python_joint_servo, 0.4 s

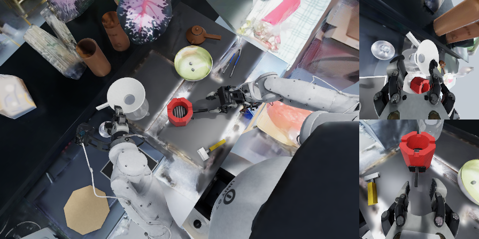R joints -134 -43 110 -116 -60 -34 2, 300 -273 74, 64 63 -44, 71 -71 2, 54. L joints 63 -95 -67 -104 55 42 -53, 533 0 214, 75 -40 -53, 7 -75 66, 59. Camera 246 16 885, 14 -20 -97, -81 -58 0
right.servo_j([-2.345, -0.749, 1.921, -2.031, -1.040, -0.592, 0.035])
right.gripper.move(0.054)
left.servo_j([1.106, -1.650, -1.162, -1.822, 0.963, 0.740, -0.927])
left.gripper.move(0.059)

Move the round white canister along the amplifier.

right.servo_j([-2.209, -0.316, 1.981, -1.804, -0.976, -0.797, 0.089])
right.gripper.move(0.056)
left.servo_j([1.352, -1.367, -1.146, -2.287, 1.177, 0.608, -0.941])
left.gripper.move(0.100)
